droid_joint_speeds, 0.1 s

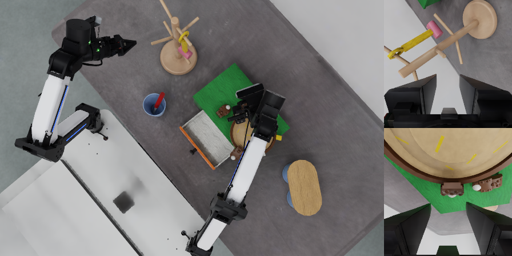R joints 26 130 136 -73 -16 -38, 450 -38 177, 20 41 -89, -92 39 -2, 54. L joints 28 55 68 -54 32 -36, 278 342 290, 79 -17 -59, -40 58 -71, 34. Camera 176 -70 1286, 7 9 -99, 75 -66 0

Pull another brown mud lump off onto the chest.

[-0.01, 0.04, 0.05, -0.04, -0.04, -0.03, 0.38, 0.00, 0.00, 0.00, 0.00, 0.00, 0.00, 0.61]
